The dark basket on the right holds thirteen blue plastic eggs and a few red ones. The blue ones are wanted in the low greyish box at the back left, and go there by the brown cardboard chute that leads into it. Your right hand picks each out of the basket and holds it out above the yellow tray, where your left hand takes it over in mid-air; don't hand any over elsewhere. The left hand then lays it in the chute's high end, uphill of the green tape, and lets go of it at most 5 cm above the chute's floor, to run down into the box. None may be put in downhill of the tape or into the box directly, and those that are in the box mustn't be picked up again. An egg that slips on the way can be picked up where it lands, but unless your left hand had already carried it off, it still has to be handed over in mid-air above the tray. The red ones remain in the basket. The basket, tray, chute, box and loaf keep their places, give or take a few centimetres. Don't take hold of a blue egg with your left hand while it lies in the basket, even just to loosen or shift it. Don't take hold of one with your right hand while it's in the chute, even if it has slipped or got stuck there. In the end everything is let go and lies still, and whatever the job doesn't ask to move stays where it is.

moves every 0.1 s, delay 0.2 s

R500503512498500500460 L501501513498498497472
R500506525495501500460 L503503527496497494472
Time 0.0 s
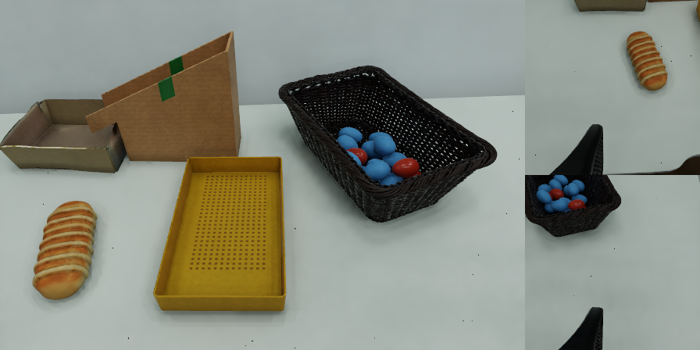C541 R579528273503561579600493502100 L428525270497563578600509497100

R499508536493501501461 L504503539495495491484
R499508541494501501481 L506502545495494490500
R499508543494501501493 L507502547495494489500
R499505530497500501500 L506501533497496491500
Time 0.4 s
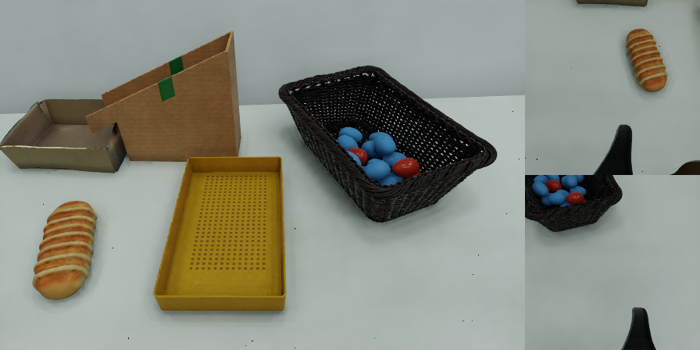C541 R579530280503567574600494502050 L428526278497568574600504500073

R499505530496501501500 L506501533497496491500
R499507533495501501500 L507501537496495490500
R499509540493501501500 L509501544495495489500
R500502531497500500500 L507497534498496492500
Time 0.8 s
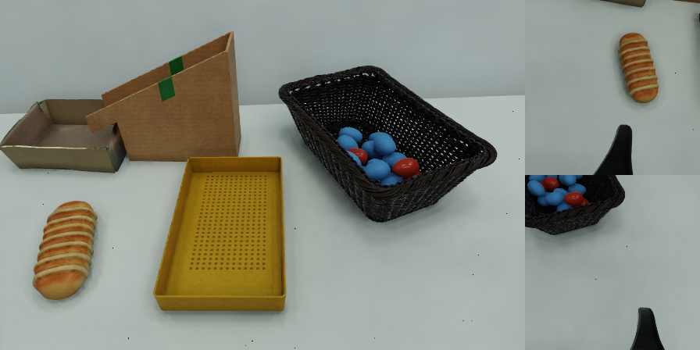C541 R578533290503572569600495501046 L430528289500573569600496505073

R500501533498500499500 L508497534499496492500
R498503536496500500500 L510499538497496490500
R497505542495500500500 L512500545496495489500
R499502531 L509498534498496491500
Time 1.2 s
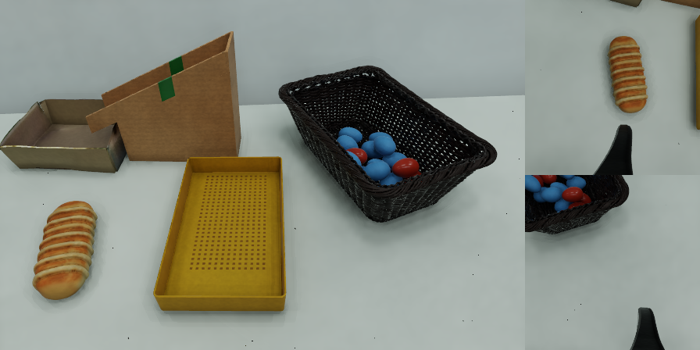C541 R578536298502577564600496501046 L431529298502576565599489509073

R497503531497499500500 L510498533498496492500
R495506534495498500500 L514500536497497491500
R492508541494498500500 L517501543496496489500
R493504531497498500500 L513500532498497492500
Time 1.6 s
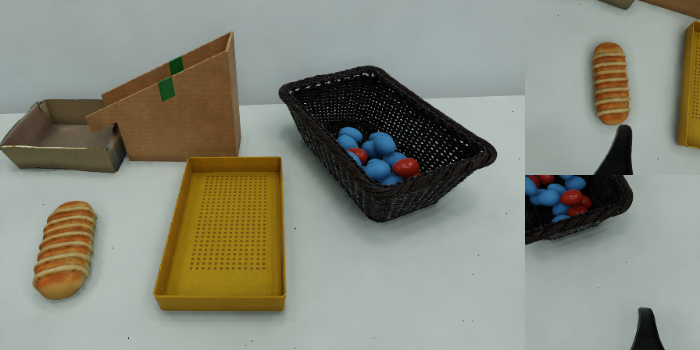C541 R577539309502582557600497501046 L434531310507580560597481514073

R491506530497498500500 L515501532497497492500
R490507533496498500500 L518502535496498491500
R487510539494497500500 L521503541495497489500
R491506529497498500500 L516501530497498492500
